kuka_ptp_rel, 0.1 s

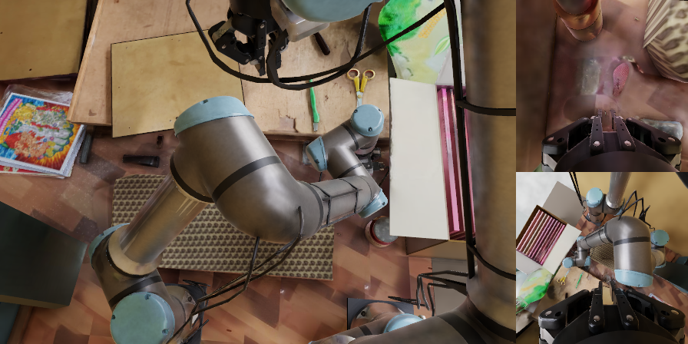R joints 112 -84 45 -51 -90 -9, 368 31 574, -1 0 -100, -52 85 0, 18. L joints 35 -44 96 -147 -93 -62, 480 -223 -94, 1 -11 -99, -11 99 -11, 20. Camera 80 3 976, 31 7 -95, 8 -100 -4

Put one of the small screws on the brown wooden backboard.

R: GRIP(17.8)
L: PTP_REL {A1 0.00, A2 0.14, A3 -0.03, A4 -0.11, A5 0.00, A6 0.00}
